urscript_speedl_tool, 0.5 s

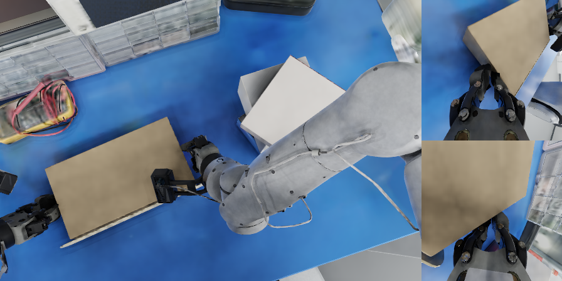R -43 866 179, -43 74 53, -18 -64 75, 0. L -324 855 43, 59 66 47, 80 -55 -23, 0. Camera 887, 0 98 21, 100 0 0

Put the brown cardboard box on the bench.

speedl(in_tool([-0.042, 0.042, -0.045, 0.00, -0.01, -0.01]), a=5) # right
rq_move(255) # right
speedl(in_tool([0.010, -0.010, -0.067, -0.01, 0.00, 0.00]), a=5) # left
rq_move(255) # left
